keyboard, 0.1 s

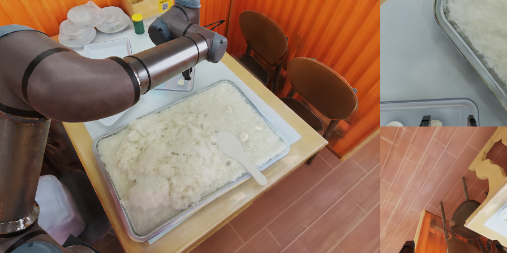R 449 367 56, 22 88 43, -91 3 41, 88. L -5 706 703, 0 100 -1, -15 -1 -99, 45. Camera 795, 0 84 54, 100 0 0

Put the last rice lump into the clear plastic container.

L> d17 r3 s17 e7
